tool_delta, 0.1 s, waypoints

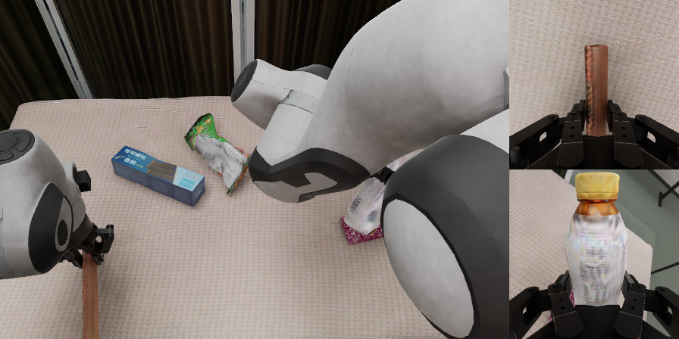R 233 656 453, 76 65 -4, 37 -47 -80, 55. L -299 751 332, 1 100 0, 97 0 22, 24. Camera 821, 0 82 58, 100 0 0

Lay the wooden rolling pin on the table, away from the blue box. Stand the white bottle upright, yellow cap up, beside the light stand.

R503605564464521553475 L488441498500500427484
